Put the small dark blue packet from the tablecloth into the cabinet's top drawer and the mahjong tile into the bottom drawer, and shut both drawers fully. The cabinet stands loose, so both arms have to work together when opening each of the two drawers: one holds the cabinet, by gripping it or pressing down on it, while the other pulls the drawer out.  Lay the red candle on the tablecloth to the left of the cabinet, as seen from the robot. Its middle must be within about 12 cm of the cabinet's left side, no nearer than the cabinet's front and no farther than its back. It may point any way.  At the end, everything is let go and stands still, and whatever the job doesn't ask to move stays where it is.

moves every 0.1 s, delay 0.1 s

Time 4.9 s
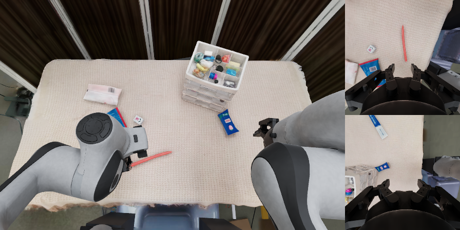C569 R567637273498600502491501400085e559554154 L468677277499600500523500403050e440547182

L510514501501496499492
L509512500501496500492
L510517499500497500493
L508514500499497500500
L506509501
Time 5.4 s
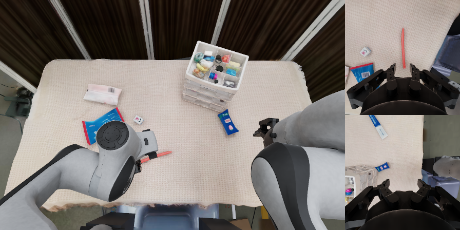C569 R567637273498600502491501400085e559554154 L472684276500600500529500404042e442546192

L505507501500499500500
L505507500501498500500
L504507500
L504507500
L504507500500499500500
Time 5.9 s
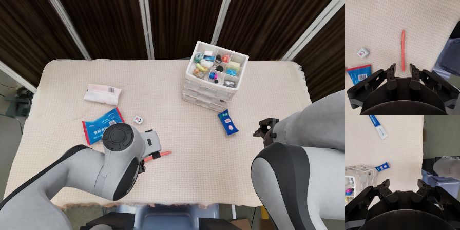C569 R567637273498600502491501400085e559554154 L475687276500600500531500405042e443546196

L502505501
L501502501
hold
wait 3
L506514502
L512527505
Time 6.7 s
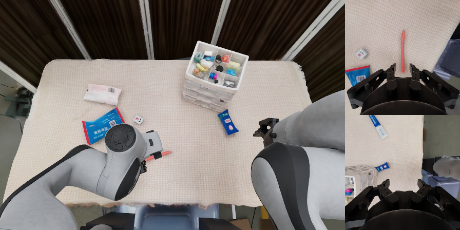C569 R567637273498600502491501400085e559554154 L476689276500600500532500405042e444546202

L513528505
L509521506500499500492
L506514505500499501492
L508516503500500500494
L507516503
